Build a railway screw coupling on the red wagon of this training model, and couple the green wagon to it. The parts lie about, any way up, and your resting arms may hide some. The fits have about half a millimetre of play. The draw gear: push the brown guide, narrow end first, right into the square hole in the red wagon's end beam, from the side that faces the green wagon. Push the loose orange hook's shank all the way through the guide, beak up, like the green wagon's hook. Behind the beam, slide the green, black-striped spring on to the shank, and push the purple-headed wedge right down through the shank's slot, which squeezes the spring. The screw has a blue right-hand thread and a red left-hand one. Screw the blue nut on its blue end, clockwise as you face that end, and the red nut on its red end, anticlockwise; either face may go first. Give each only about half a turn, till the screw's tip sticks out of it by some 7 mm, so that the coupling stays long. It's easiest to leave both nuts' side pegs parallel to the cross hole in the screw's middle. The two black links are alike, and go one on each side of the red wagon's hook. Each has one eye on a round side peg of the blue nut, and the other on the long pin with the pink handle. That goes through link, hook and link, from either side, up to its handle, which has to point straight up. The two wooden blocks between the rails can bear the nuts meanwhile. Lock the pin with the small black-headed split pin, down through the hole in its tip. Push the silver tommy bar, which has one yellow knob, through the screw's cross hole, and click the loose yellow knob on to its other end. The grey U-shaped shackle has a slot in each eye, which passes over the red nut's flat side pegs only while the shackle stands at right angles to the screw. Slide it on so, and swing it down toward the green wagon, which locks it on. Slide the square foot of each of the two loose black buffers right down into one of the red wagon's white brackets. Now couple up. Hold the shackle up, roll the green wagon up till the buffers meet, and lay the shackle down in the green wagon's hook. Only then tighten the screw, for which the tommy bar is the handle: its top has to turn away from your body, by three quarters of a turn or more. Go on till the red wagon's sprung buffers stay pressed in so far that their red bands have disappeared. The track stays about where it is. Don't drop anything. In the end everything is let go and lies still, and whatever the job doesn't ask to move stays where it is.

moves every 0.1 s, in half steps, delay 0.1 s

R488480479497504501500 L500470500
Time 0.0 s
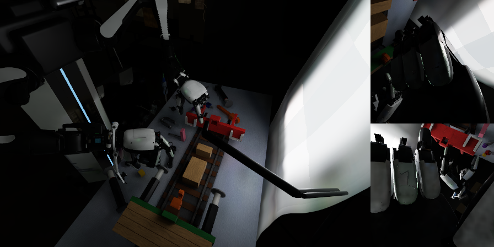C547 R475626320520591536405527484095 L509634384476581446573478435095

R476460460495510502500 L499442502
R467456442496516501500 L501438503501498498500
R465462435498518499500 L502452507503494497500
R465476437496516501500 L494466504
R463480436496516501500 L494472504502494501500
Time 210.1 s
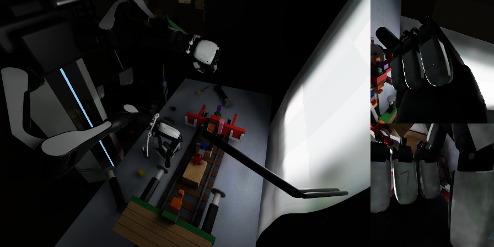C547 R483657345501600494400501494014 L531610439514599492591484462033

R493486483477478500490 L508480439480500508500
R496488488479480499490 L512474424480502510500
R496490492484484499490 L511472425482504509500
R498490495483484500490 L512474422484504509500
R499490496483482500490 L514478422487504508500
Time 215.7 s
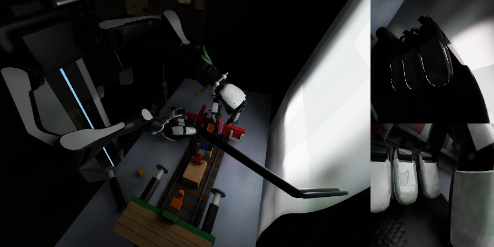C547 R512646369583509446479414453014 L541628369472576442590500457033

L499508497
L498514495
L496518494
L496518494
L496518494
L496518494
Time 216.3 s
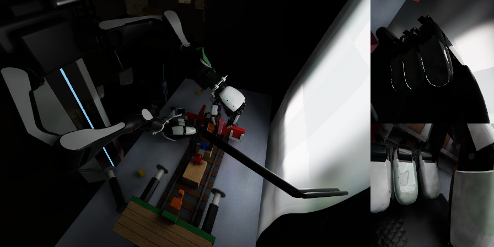C547 R512646369583509446479414453014 L540631367473576441591500458033

L496516494
L497510497502500501466
L498504499502500501466
L499502502500500500480
L501502503500500500492
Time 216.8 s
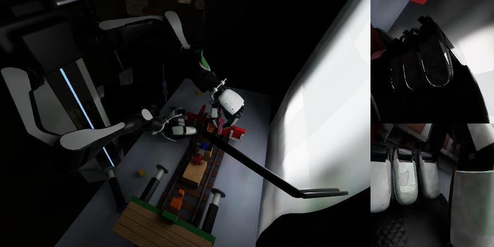C547 R512646369583509446479414453014 L540633366472576442590500457012

L501502503500500500492
L499502502500500500492
hold
hold
hold
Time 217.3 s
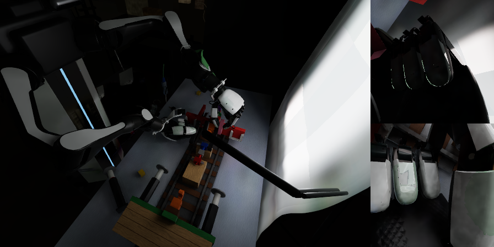C547 R512646369583509446479414453014 L540633366472576441590500457012

hold
R501500496499500502490
R505500493499498504490
R505500491
R506498487499500504490
R506500487
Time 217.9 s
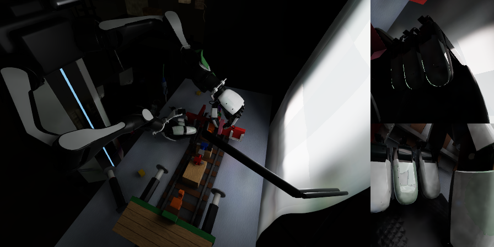C547 R512647369585511448483413454014 L540633366472576441590500457012

R506498487
R505500491
R502502494
R501502496
hold
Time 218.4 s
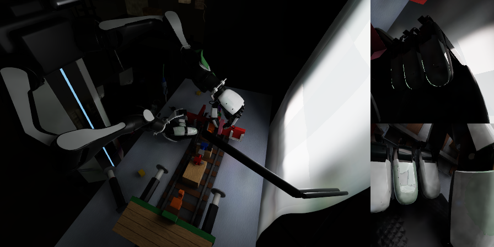C547 R513646368584511447483413454014 L540633366472576441590500457012

hold
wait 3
R502500501499500504490
R504500501
R504496499
R503496499
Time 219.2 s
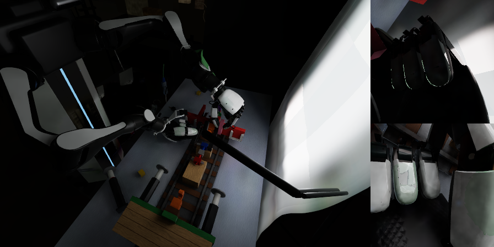C547 R513646368584512447484413454014 L540633366472576441590500457012

R499500496
R502502494
R501504498
R501504503
R501502504
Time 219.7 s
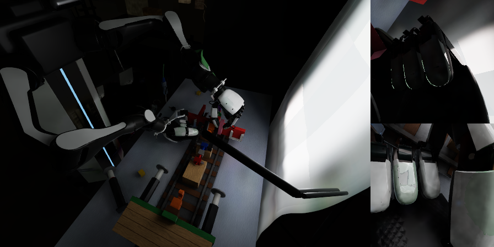C547 R514646367584512447484412455014 L540633366472576441590500457012

R501502503
R499500502
R500498500
R500500500
R502502501
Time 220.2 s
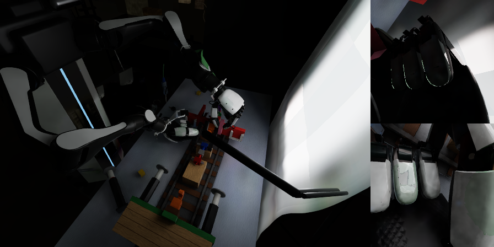C547 R514646367584512447484412455014 L540633366472576441590500457012

R502502501
R504504499
R507502498
R508502496
R510500497
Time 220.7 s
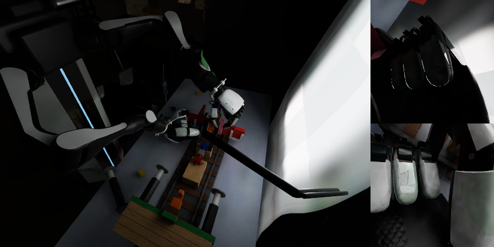C547 R515646367584512447484412454014 L540633366472576441590500457012

R510500497
R507500498
R503500499
hold
hold
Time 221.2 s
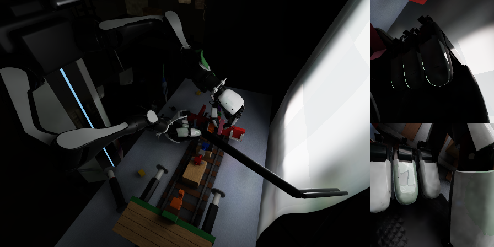C547 R516646366584513447484413454014 L540633366472576441590500457012

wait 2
R505502498
R508502496503500499490
R509500493499500502490
R510498491493500502490
R509498493498500499490
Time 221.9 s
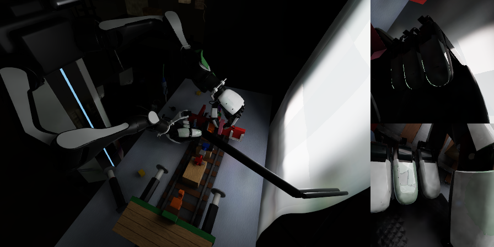C547 R517647366584513448485412455014 L540633366472576441590499457012

R508502494506500496490
R506500496503500499490
R501498496495500502490
hold
R500498500503502499490
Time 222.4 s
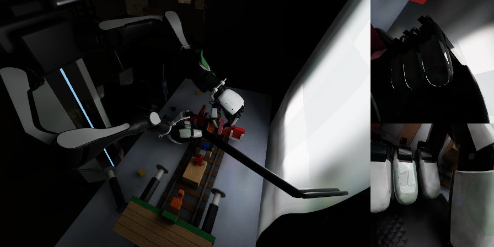C547 R519646365584512448485412456014 L540633366472576441590499457012

hold
hold
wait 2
R502500501
R507500498503500499490
R510498495500500500490
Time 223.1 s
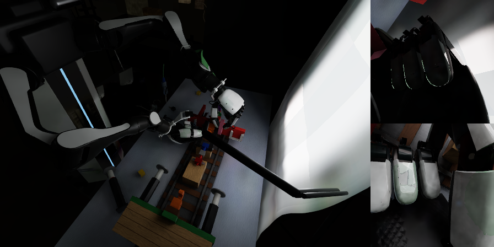C547 R519647365584512448484412455014 L540633366472576441590499457012

R513498494495500502490
R510498495500500500490
R508500496508502496490
R506500496501502498490
R506496496493500502490
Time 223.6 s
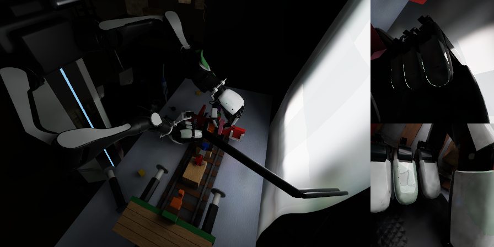C547 R520647365584513448484413454014 L540633366472576441590500457012

R506496496
R505498498503502499490
R505498498
R505498498
R503498497
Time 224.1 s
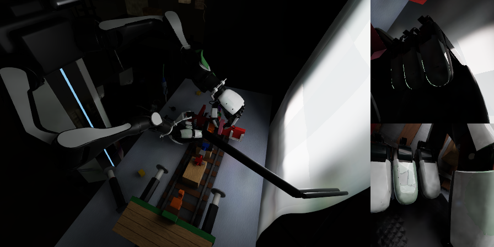C547 R520647365584513448485412455014 L540633366472576441590499457012

R503498497
R503498497
R503498497
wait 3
R501500498
R501502498499500502490
R501502498499500502529
R499502497499502502529
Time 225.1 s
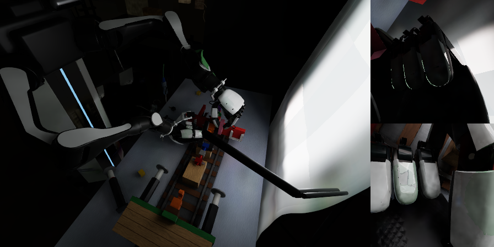C547 R521647365584513448485412454015 L540633366473576441590499457012

R499502497500500500523
R492508506501498503514
R489512509501500504510
R489510509501500504507
R491506507501498503506
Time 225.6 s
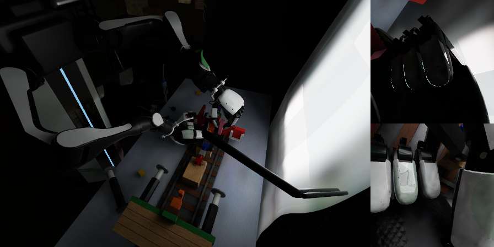C547 R522646363584511446484412456033 L540633366472576442590499457012

R493504508502498501505
R496504505500500500505
R499502502500500500505
R499500502500500500505
R489500502500500500505
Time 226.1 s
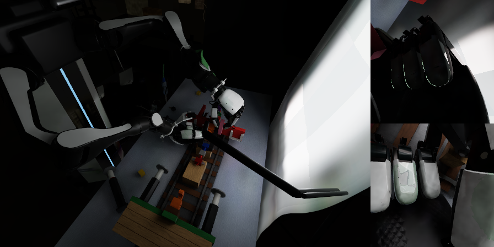C547 R521647364584512447485412455034 L540633366472576442590499457012

R481500506500500500505
R481502506500498500505
R484502503
R485500499
R485500501
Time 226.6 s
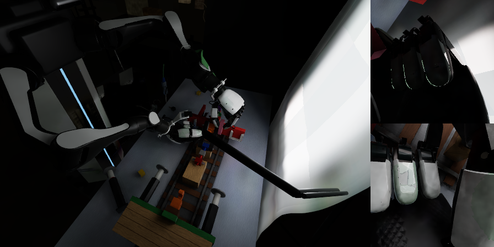C547 R517647366584512448485412455034 L540633366472576441590499457012

R484500503
R482500502
R485500501
R492500499
R497500497
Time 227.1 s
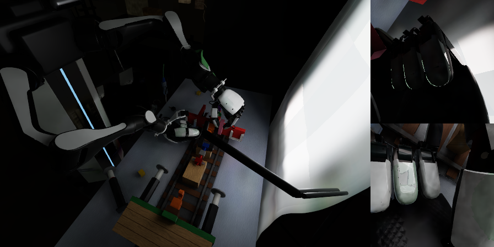C547 R514647367584513448485412454034 L540633366472576441590499457012

R499500496
R499500496
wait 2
L500500500500500500520
L500500500500500500520
L500500500500500500513
L502492494497500501510
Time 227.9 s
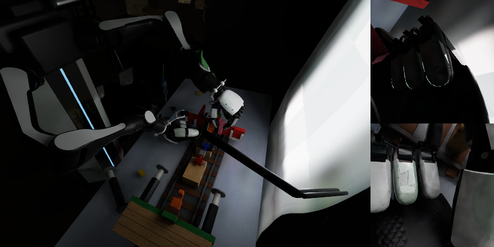C547 R514647366584512448485412455034 L540634367472577443590500457018

L502492494497500501507
L500494494498500499506
L501496496500500500505
L501498498500500500505
L499498497498500499505
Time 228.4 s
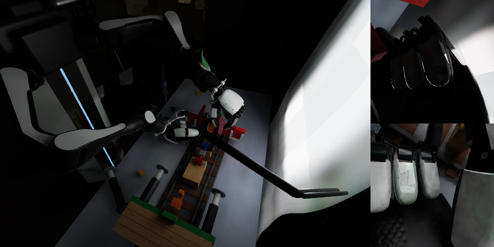C547 R514647366584512448485412455034 L540633367472577442590501457022

L500500500500500500505
hold
hold
hold
hold
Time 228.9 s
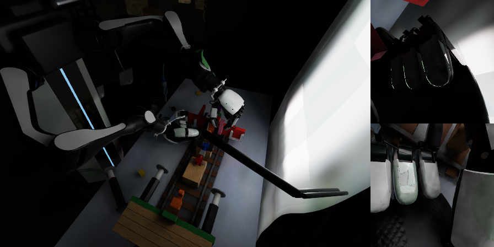C547 R514647366584512448485412455034 L540633367472576442590501457023

hold
R488494481511510498500 L511486523500500500514
R473486463521520495500 L522470548500500500514
R476490471514512496500 L522470539498496499512
R476494473511508498500 L532478549492494497508
R473490467516514497500 L535486559491498497506
R473490467514514496500 L537490566491500497505
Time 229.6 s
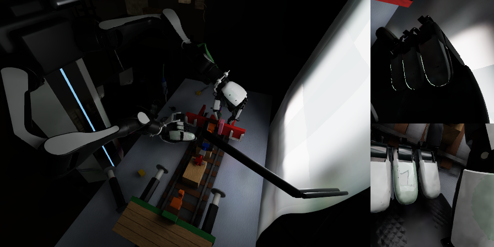C547 R508644359577518438474421445034 L544628374471574439590498456033

R469488460517518493500 L540476543494508487505
R464486452523522493500 L540460514498520476505
R461486448523520495500 L522442478492522474505
R461486448519520494500 L507434460486522478500
R473488461512514496500 L502452469491516484500
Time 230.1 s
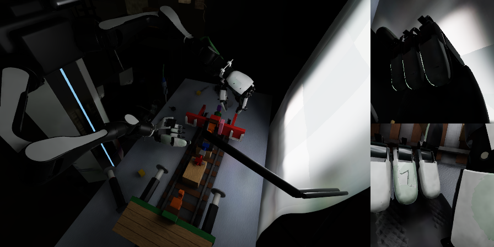C547 R501641350567527431460434436034 L551620378476575439583483447033

R471490460514514496500 L498454470493516483500
R467486455521520495500 L497444467493518477500
R476490466512514496500 L494458475493514485500
R474488464512514496500 L482488483503516486500
R466484457519520494500 L478510490514520479500
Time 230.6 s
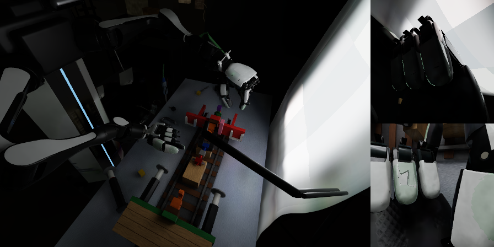C547 R495638341558535426448446434034 L551609371479575438571468437034

R461480448522522493500 L465520490516524478500
R460482444522524493500 L455526489515526482500
R461482442522524493500 L450532491516526484500
R461480442521524495500 L451534496519526483500
R459478441521524495500 L448536499519526481500
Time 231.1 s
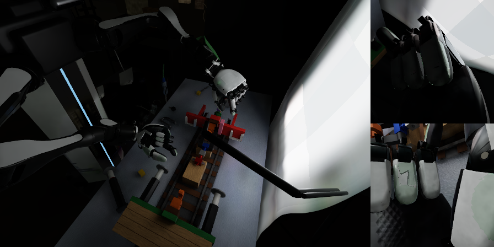C547 R486634330546549426433465435034 L543614370484587454550467420034

R459476441522526493500 L444536502519526481500
R461478442522526493500 L437536504518526485500
R461478442522526493500 L437534506519526483500
R461476442522524493500 L433532509519528483500
R460476439522524493500 L429532509516528484500
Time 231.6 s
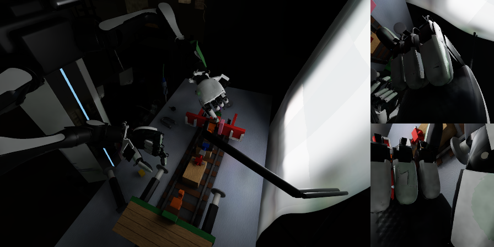C547 R475630317532565431417485447034 L528624371492596474523476406034

R460474438520526492500 L428530511514530484500
R460474438520528492500 L423530514515528486500
R476482460510516495500 L451516508509518493500
R476482460510514495500 L448512510506518494500
R469482455519520494500 L440514513508526488500
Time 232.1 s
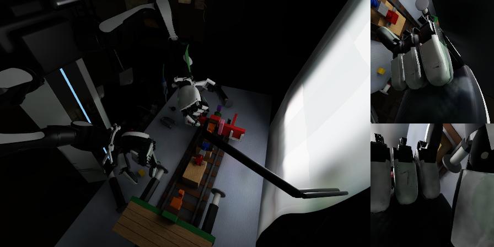C547 R468626306525574438408497460034 L515629372500599484501484401034

R475484462512516496500 L451514513506518494500
R475480457510516495500 L446508509505520493500
R469482455519520494500 L435508511505526491500
R475482462511516498500 L449506512505520493500
R473478455510518495500 L444502508499524496500
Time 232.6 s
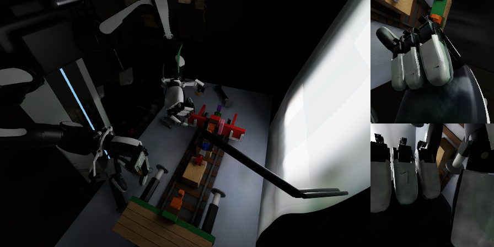C547 R462623298520583448404507474034 L502631375506599489481490402034

R468480453520522492500 L435498509498530493500
R477482462510514495500 L452500511501520498500
R473478455510516497500 L458496511497522503500
R466480452519522494500 L461492516492530504500
R460474439522526493500 L475496529494532511500
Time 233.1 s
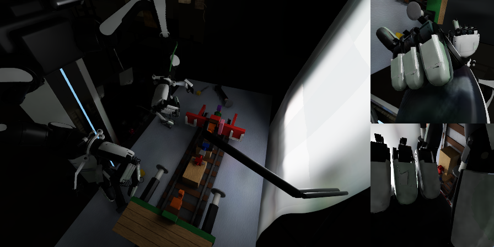C547 R455621290517591462401515491034 L488631377504599484457487411034

R459468429520528492500 L492498535498530518500
R457468428519528494500 L513502549504526518500
R456466430520528492500 L518504559508526520500
R458466431520528492500 L514506568512524519500
R458468431517528493500 L511508573516522520500
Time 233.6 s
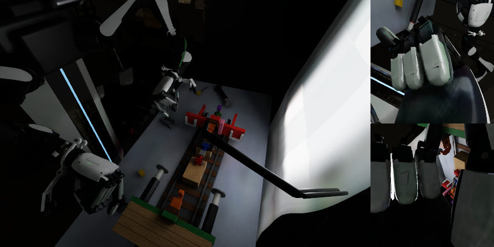C547 R445616277515597480403519516034 L487631389482598490440481422034

R473476450511520493500 L509506548511514512500
R475476455511516493500 L505504546511512510500
R471480456516518495500 L498504561516516514500
R472482459512516496500 L496502554513514511500
R486482472504510495500 L500506555515512512500
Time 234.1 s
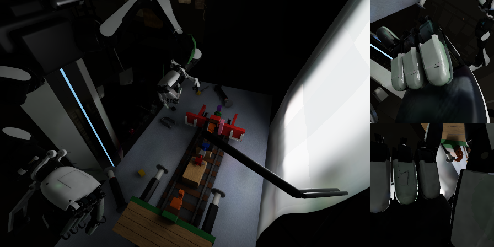C547 R439613269517598490407519532034 L486632402471596503433482428034

R494492487 L495510564520514515500
L497510552518512510500
L503528539519506507500
L506548538525504508500
L506546532523502508500
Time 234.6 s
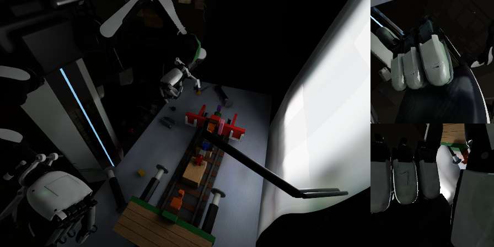C547 R438611266518598490409521535034 L486636415463591521428487431034

L505550529519502507500
L502558532521504507500
L501558534523504508500
L500554530518506504500
L503548528512508502500
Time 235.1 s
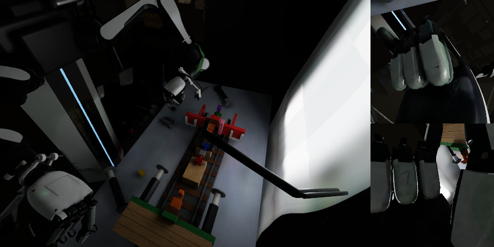C547 R438611266518598490408520535034 L487648423459583538427496432034

L502542526510508501500
L501534522508506503500
L500528517504504501500
L501516509
L498514506
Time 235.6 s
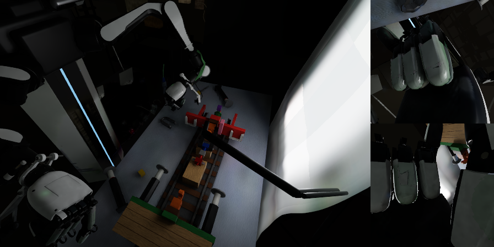C547 R438611266518598490408520535034 L488657429461580546424500435034

L497514503
L494516504
L495516502
L497516503
L497516503
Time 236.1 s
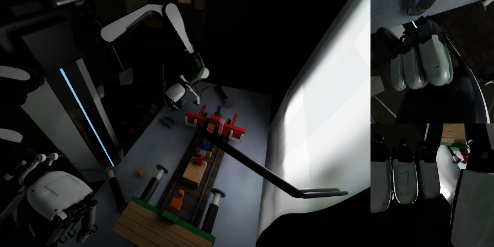C547 R438611266518598490408520535034 L487660430461580546424500435034

L497512503
L497506501
hold
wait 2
L499512502500492500500
L496518505500486500500
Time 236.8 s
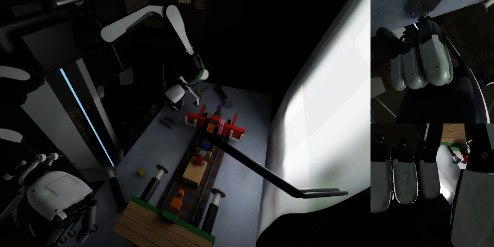C547 R438611266518598490408520535034 L486661430460580545424499434034

L495520509502486501500
L495518509504488501500
L496512505502492501500
L496512505
L496514505
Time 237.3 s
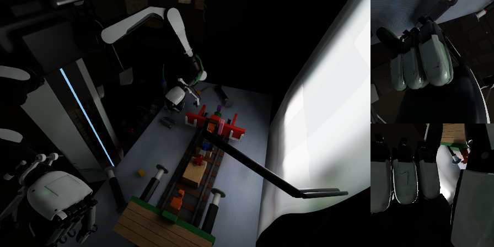C547 R438611266518598490408520535034 L485665431456580541431500427034

L496516505
L497510503
L497506501500500500464
L498506499500500500464
L496506499500500500479
